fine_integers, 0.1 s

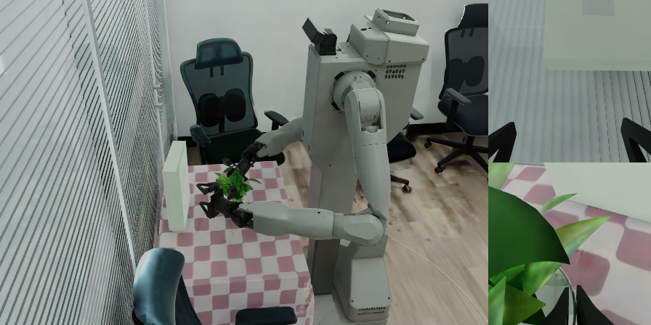R 466 -84 104, 67 47 -57, 42 -88 -23, 7. L 584 192 290, 71 -71 -4, -5 1 -100, 89. Camera 564 1581 1384, -9 -82 -56, -99 11 0
46628,-8447,10391,-24466,-4115,-11647,662,58435,19230,28977,-7735,17971,-17460,8866

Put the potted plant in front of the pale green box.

46248,-7751,9068,-24553,-4058,-11615,0,58446,19237,28970,-7734,17975,-17453,9000
